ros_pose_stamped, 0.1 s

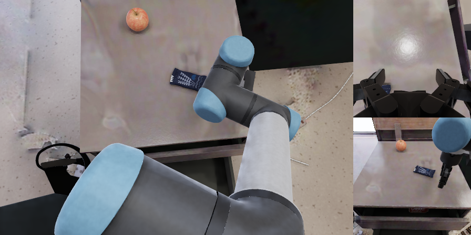R 448 -153 53, -4 6 -100, -91 40 6, 85. Camera 154 18 889, 30 -5 -95, -16 -99 0
pose: {position: {x: 0.4482, y: -0.1531, z: 0.0531}, orientation: {x: 0.547, y: -0.836, z: -0.035, w: 0.001}}
gripper: {position: 0.0847}

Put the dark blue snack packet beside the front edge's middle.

pose: {position: {x: 0.5364, y: -0.1042, z: 0.0559}, orientation: {x: 0.532, y: -0.847, z: -0.004, w: 0.002}}
gripper: {position: 0.0848}
